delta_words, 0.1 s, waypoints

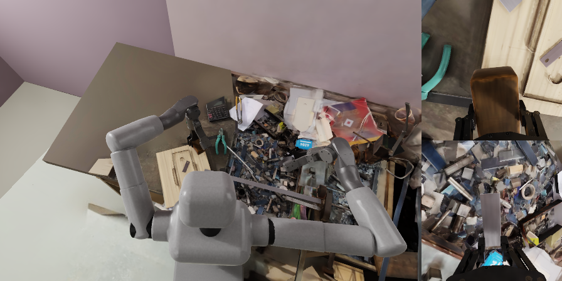R 388 1028 466, -29 90 32, -44 -42 79, 22. L -65 1074 573, 7 99 -11, -85 0 -53, 56. Camera 1155, 0 88 48, 100 0 0

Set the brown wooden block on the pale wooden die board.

R left 18 up 2 near 3 tipaway 1 cw 1 tipleft 2 close 22 L right 2 near 9 cw 6 close 40
